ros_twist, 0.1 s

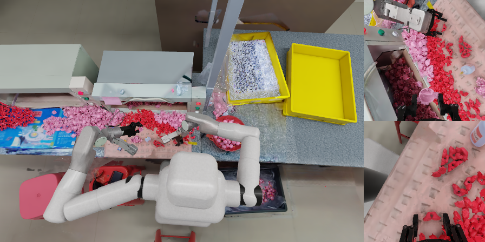R 292 94 30, -22 34 -91, 85 53 -1, 44. L 304 298 247, 39 -54 -74, -64 42 -65, 37. Camera 21 40 1277, 32 2 -95, 6 -100 1

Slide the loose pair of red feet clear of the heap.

right_twist: {linear: {x: 0.015, y: 0.003, z: 0.001}, angular: {x: -0.50, y: -0.35, z: 0.02}}
right_gripper: {position: 0.044}
left_twist: {linear: {x: 0.000, y: 0.000, z: 0.000}, angular: {x: 0.00, y: 0.00, z: 0.00}}
left_gripper: {position: 0.016}
